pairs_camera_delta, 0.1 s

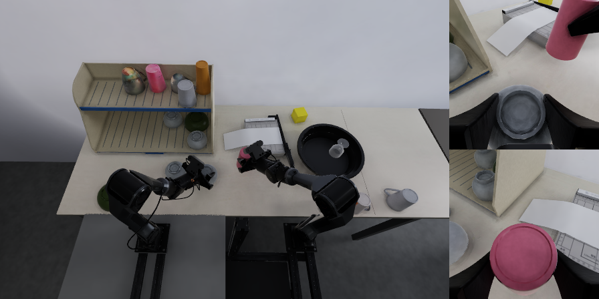R 96 32 1019, -46 -21 86, 82 -48 32, 65. L -78 93 1019, 53 -23 82, 75 58 -32, 56. Camera 1017, 2 -52 -86

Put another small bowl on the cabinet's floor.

R: position x=-24 y=+15 z=+14 rotation rx=+1.1 ry=-1.7 rz=-2.2 grip=-41 | L: position x=+0 y=-2 z=-1 rotation rx=+0.5 ry=+0.3 rz=-0.5 grip=-41
